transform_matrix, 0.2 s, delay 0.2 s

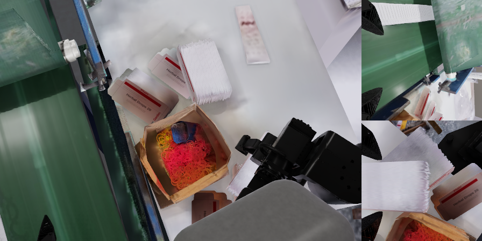R 256 -148 158, 5 -6 -100, 73 68 0, 92. L 265 351 212, 79 -18 -58, -23 -97 -1, 92. Camera 135 65 1099, 26 -6 -96, -22 -98 0
right matrix: -0.679 0.732 0.052 0.256 0.730 0.681 -0.060 -0.148 -0.079 -0.002 -0.997 0.158; gripper: 0.092
left matrix: 0.565 -0.233 0.792 0.265 -0.146 -0.972 -0.182 0.351 0.812 -0.013 -0.583 0.212; gripper: 0.092

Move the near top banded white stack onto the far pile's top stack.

right matrix: -0.683 0.729 0.054 0.253 0.726 0.685 -0.066 -0.146 -0.086 -0.006 -0.996 0.145
